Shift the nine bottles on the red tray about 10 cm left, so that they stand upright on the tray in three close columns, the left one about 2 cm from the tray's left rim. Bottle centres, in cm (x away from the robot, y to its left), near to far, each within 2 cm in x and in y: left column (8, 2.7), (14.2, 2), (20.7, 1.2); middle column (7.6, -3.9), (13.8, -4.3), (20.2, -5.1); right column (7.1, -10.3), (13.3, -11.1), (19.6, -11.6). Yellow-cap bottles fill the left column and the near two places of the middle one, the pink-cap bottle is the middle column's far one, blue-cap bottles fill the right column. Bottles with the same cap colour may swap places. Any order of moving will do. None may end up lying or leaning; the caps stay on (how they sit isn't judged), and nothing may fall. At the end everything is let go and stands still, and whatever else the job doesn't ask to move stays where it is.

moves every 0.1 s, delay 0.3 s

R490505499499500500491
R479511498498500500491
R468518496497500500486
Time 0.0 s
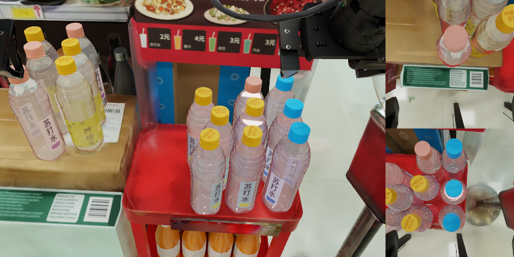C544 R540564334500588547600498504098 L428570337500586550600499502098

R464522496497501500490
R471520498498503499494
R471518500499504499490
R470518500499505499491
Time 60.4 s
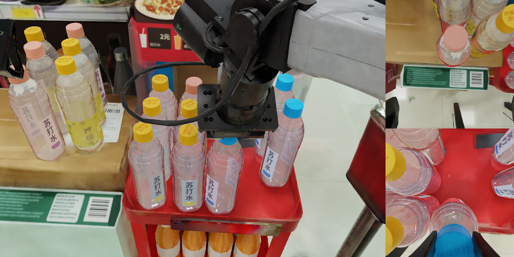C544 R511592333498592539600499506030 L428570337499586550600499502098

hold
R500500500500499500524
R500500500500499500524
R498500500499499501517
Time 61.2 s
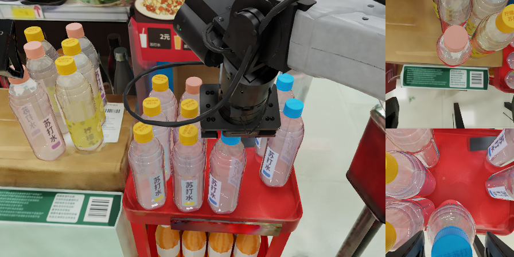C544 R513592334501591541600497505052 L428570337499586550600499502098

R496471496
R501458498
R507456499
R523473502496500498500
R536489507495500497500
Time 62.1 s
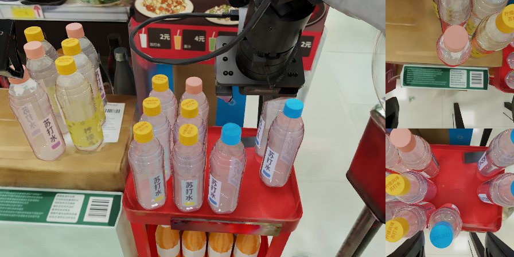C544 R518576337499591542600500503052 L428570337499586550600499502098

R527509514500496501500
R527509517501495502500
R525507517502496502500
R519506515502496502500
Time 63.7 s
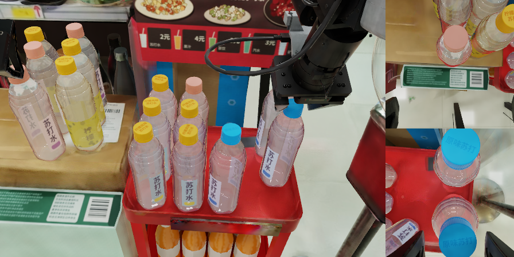C544 R539590348500593537600498506052 L428570337499586550600499502098

R500502503
R500500503
hold
hold
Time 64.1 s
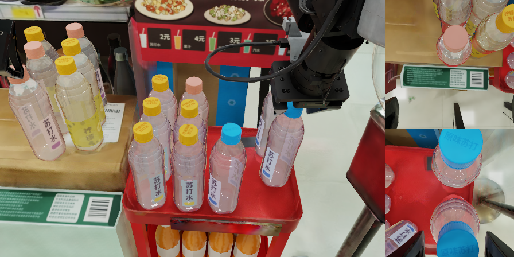C544 R539592348500593538600498506052 L428570337499586550600499502098

hold
hold
hold
hold
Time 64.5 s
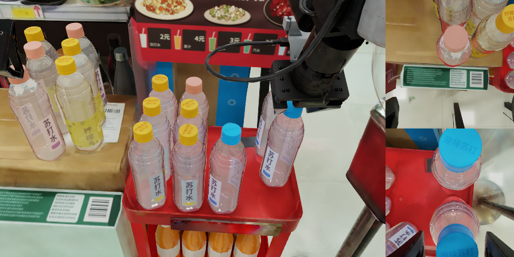C544 R540592349500592538600498506052 L428570337499586550600499502098

hold
hold
hold
R500500499500500500465
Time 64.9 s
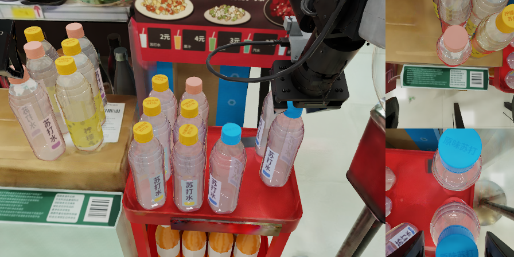C544 R540592349499592539600499506052 L428570337499586550600499502098

R500500499500500500465
R500500499500500500481
R500500500500500500489
R500500500500500500489
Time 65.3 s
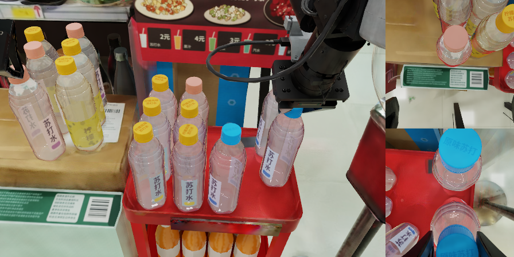C544 R540592349499592539600499506033 L428570337499586550600499502098

R500500500500500500489
R499489504504500500490
R499478509508501501490
R492472510508501501490
R484467510509500501490
R470468511509501502490
R458474513508501502490
R465482512507502502490
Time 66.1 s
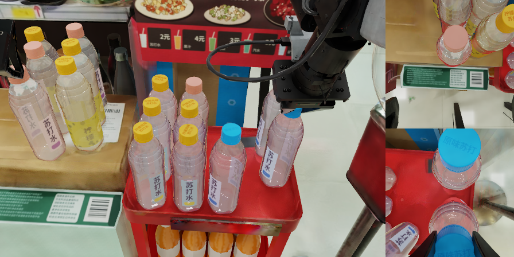C544 R539590349499592539600499506029 L428570337499586550600499502098

R466487512505504502490
R466487512505505501490
R465484514507506500490
R461485514508505502490
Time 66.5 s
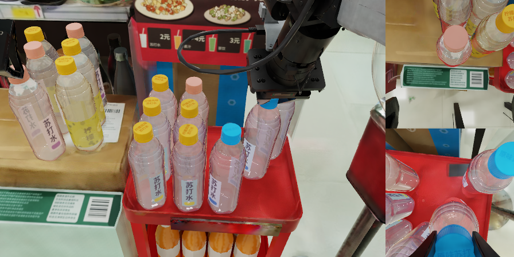C544 R527588348495591540599501510029 L428570337499586550600499502098

R466486513507505502490
R478487514507506501490
R488493514507505501490
R495497513507505501490
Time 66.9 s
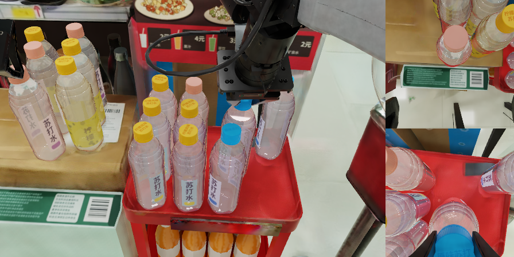C544 R516588348496592540600500510029 L428570337499586550600499502098

R497500513508504501490
R498501510506503500490
R499499508504503500490
R499495508504502500490
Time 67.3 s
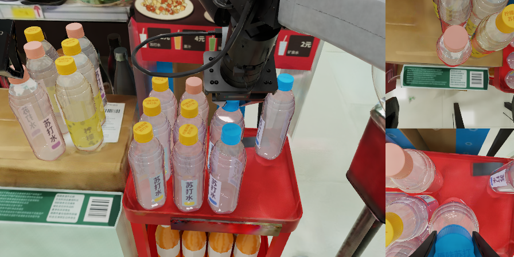C544 R513590349497592540600501508029 L428570337499586550600499502098

R500496506503502499490
R500498505502502499490
R501500503501502498490
R501500504
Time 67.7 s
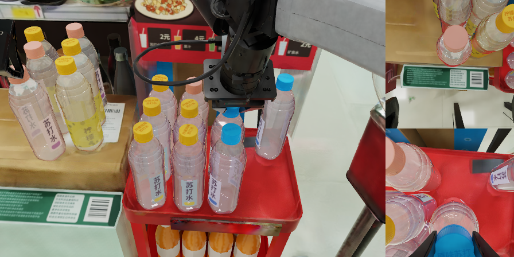C544 R514592349497592539600500507029 L428570337499586550600499502098

R500499504
R500499504
R500499505
R500499505
R500499505
R501499505
R501499505
R500499504
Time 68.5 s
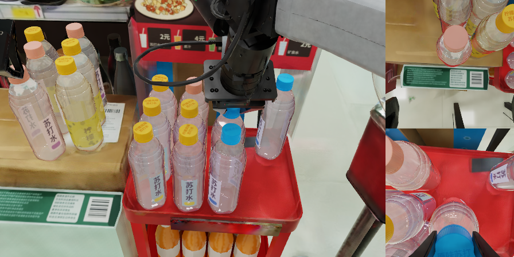C544 R514592348498592538600500507030 L428570337499586550600499502098

R500499504
R500499503
R501499502
hold
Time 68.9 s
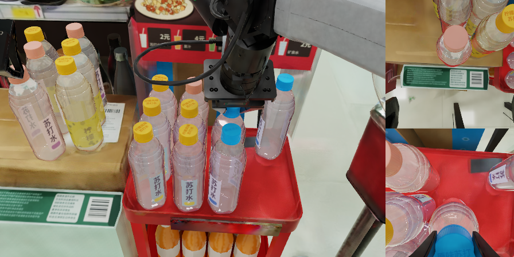C544 R514592349499592539600499506030 L428570337499586550600499502098

hold
hold
R500499501500499500524
R500499501500499500524
R499500500500499501517
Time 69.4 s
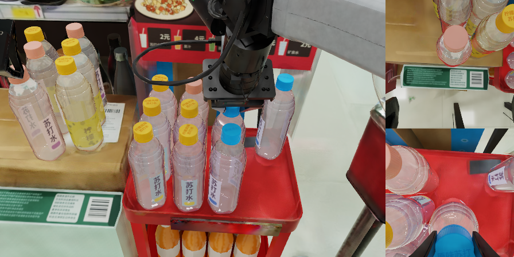C544 R514592349500592539600498505030 L428570337499586550600499502098

R498502497
R498503495497498502500
R498503495497498501500
R498489494501498501500
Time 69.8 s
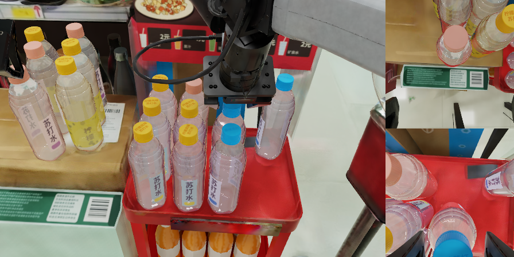C544 R514591351501591542600497504052 L428570337499586550600499502098

R498474494505499501500
R503459496509500501500
R507448498513500501500
R522456505514500500500
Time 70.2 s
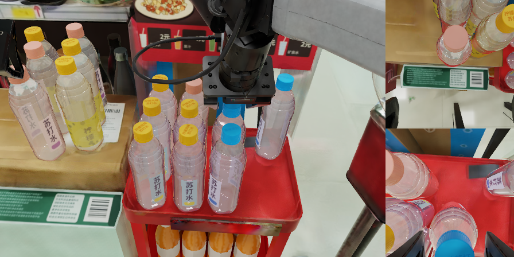C544 R514591350500591541600498505052 L428570337499586550600499502098

R534470512513500499500
R538483516510500499500
R539497522510501499500
R534505523511498499500
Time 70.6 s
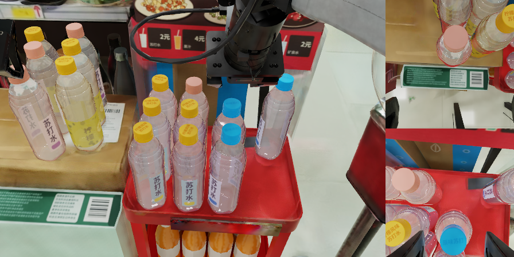C544 R517578351497585552600499506052 L428570337499586550600499502098

R525506520510497500500
R525503523513497501500
R524498526516496502500
R517496520514497502500
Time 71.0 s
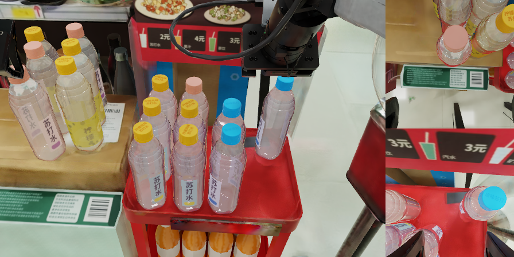C544 R531581357502582557600496503052 L428570337499586550600499502098

R513493517515497502500
R508491516516496502500
R506500513513497502500
R504505512510498502500
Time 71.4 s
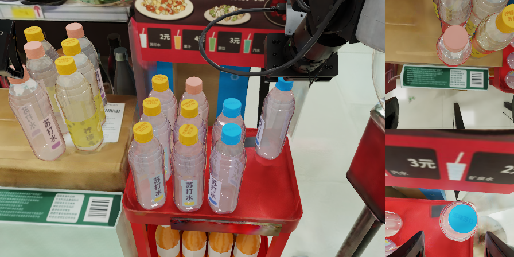C544 R538584362502577564600496502052 L428570337499586550600499502098

R499507510508498502500
R498506508506499502500
R499504507505499502500
R499502506505500502500
